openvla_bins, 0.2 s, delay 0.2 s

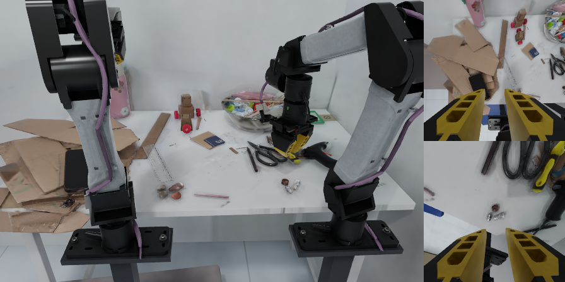R 195 23 800, 0 88 48, 79 -29 54, 29. L -242 -191 749, -2 54 84, 100 0 2, 30. Camera 509, 0 -88 -48

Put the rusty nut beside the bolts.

done
